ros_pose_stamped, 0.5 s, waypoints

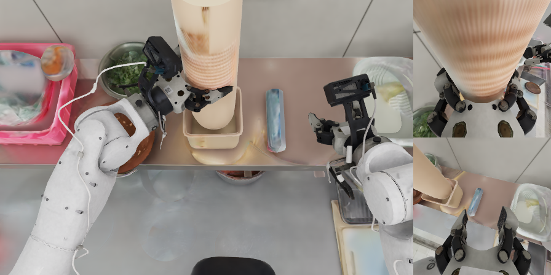R 474 -206 656, 80 25 -54, 29 -96 0, 71. L 540 27 721, 62 -78 0, -78 -62 0, 106. Camera 144 0 1324, 38 5 -92, 3 -100 -5
right_pose: {position: {x: 0.4737, y: -0.2055, z: 0.6561}, orientation: {x: -0.869, y: -0.130, z: -0.473, w: 0.071}}
right_gripper: {position: 0.0711}
left_pose: {position: {x: 0.5401, y: 0.0267, z: 0.7207}, orientation: {x: 0.637, y: -0.308, z: 0.637, w: 0.306}}
left_gripper: {position: 0.1059}

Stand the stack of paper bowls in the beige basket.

right_pose: {position: {x: 0.4737, y: -0.2053, z: 0.6561}, orientation: {x: -0.869, y: -0.130, z: -0.473, w: 0.071}}
right_gripper: {position: 0.0718}
left_pose: {position: {x: 0.5393, y: 0.0271, z: 0.6738}, orientation: {x: 0.640, y: -0.307, z: 0.634, w: 0.306}}
left_gripper: {position: 0.0659}
